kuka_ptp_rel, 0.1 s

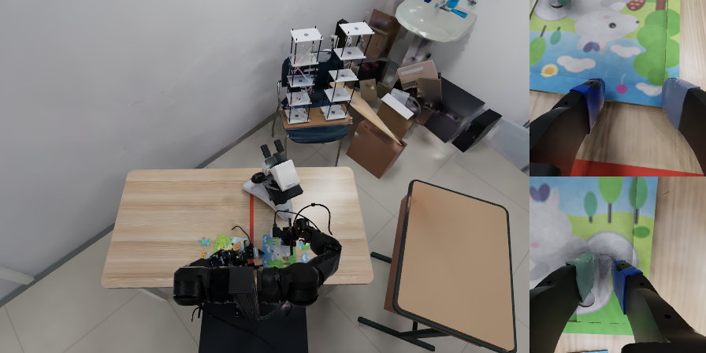R joints 43 37 -81 56 14 44 0, 271 -140 14, 0 35 -94, 100 0 0, 12. L joints -22 -19 69 49 -1 -24 -27, 191 -51 16, 10 -88 -47, -99 -12 0, 40. Camera -155 -47 1329, 51 -1 -86, 0 -100 1

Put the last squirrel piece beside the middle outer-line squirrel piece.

R: PTP_REL {A1 0.50, A2 1.29, A3 0.05, A4 2.36, A5 1.72, A6 0.31, A7 -1.92}
R: GRIP(5.4)
L: PTP_REL {A1 -0.03, A2 0.09, A3 -0.02, A4 -0.22, A5 -0.08, A6 -0.12, A7 -0.16}
L: GRIP(39.9)
